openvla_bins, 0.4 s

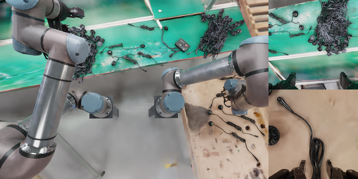R 729 38 1113, -1 23 97, -21 -95 22, 45. L -291 -340 639, 0 -31 95, -100 2 1, 88. Camera 986, 0 -23 -97

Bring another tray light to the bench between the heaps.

128 128 128 128 128 128 122 128 128 128 128 128 128 255
